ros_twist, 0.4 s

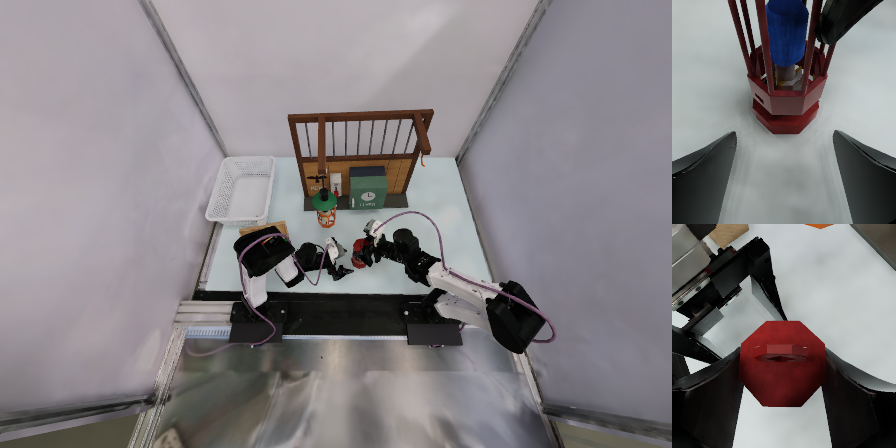R 206 -58 133, 45 83 -33, 87 -49 -3, 57. L 193 -13 39, 27 -93 -24, -96 -28 0, 84. Camera -180 7 961, 50 2 -86, 1 -100 -2

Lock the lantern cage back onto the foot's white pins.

right_twist: {linear: {x: 0.000, y: 0.000, z: 0.001}, angular: {x: 0.00, y: 0.00, z: 0.00}}
right_gripper: {position: 0.017}
left_twist: {linear: {x: 0.000, y: 0.000, z: 0.000}, angular: {x: 0.00, y: 0.00, z: 0.00}}
left_gripper: {position: 0.085}
